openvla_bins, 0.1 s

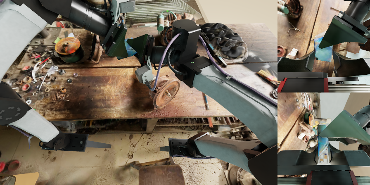R -30 -170 423, -96 -13 23, -16 -42 -89, 30. L -56 -165 419, 74 11 67, 29 85 -45, 64. Camera 613, -2 -45 -89

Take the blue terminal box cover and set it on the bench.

128 128 128 128 128 128 0 128 128 128 128 128 128 84
